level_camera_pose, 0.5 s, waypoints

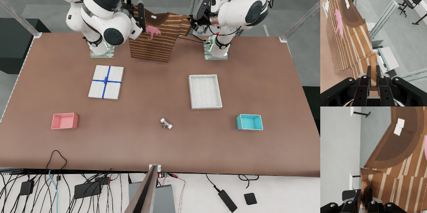R -154 521 728, 6 36 93, 2 93 -36, 15. L 169 568 708, -50 58 64, 42 -48 77, 12. Camera 1034, 0 95 31, 100 0 0
R462630432506536593502593464015 L542642427450558564542452577012

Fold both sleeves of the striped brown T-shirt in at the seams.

R462631431499542591494590458000 L542643428443552563543454578000
